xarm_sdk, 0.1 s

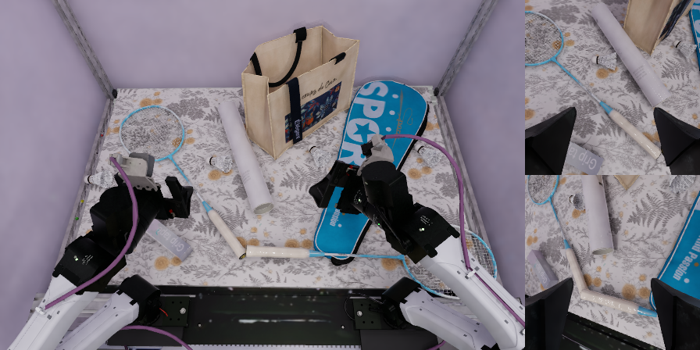R 225 -137 241, 77 41 -50, 13 -86 -50, 83. L 217 218 267, 93 -23 -30, -19 -97 17, 83. Camera -176 -14 975, 51 4 -86, 2 -100 -3
right.set_servo_cartesian([224.9, -137.2, 240.8, -135.0, -45.4, -26.6])
right.set_gripper_position(850)
left.set_servo_cartesian([217.5, 218.3, 266.6, 150.7, -70.1, 16.6])
left.set_gripper_position(850)

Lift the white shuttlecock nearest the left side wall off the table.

right.set_servo_cartesian([227.2, -131.9, 241.3, -133.3, -42.9, -27.8])
left.set_servo_cartesian([224.6, 228.4, 260.9, 151.4, -69.2, 19.6])
